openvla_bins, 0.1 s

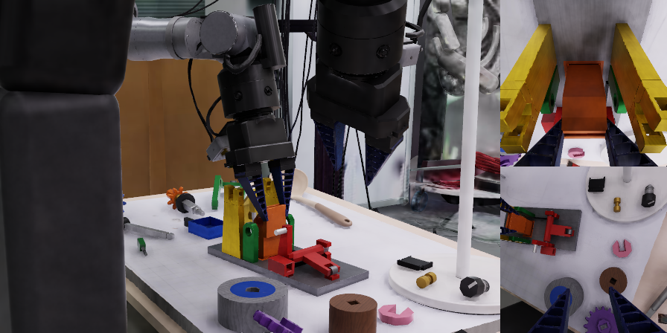R 124 4 863, 9 72 69, 76 40 -51, 43. L 36 72 1120, 17 99 0, 75 -13 65, 40. Camera 385, 0 -98 -21

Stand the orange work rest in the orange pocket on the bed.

128 128 128 128 128 128 105 128 129 128 128 128 128 0
